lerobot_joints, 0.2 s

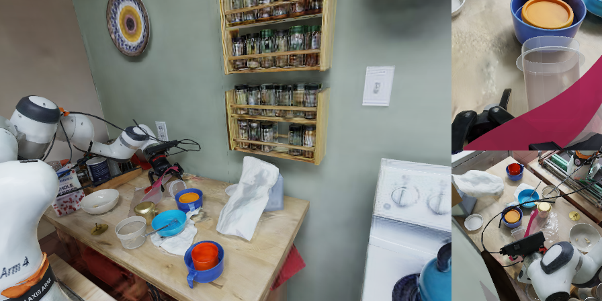R joints 65 74 -57 -78 15 95 -59, 566 115 31, -26 -75 -60, -95 33 1, 88. Camera -69 -608 546, 77 53 -37, 54 -84 -8
{"j1.pos": 64.8, "j2.pos": 73.8, "j3.pos": -57.0, "j4.pos": -78.2, "j5.pos": 14.8, "j6.pos": 94.7, "j7.pos": -59.0, "grip.pos": 100}

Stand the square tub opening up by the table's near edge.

{"j1.pos": 64.8, "j2.pos": 73.9, "j3.pos": -57.3, "j4.pos": -77.9, "j5.pos": 14.6, "j6.pos": 94.5, "j7.pos": -58.8, "grip.pos": 100}
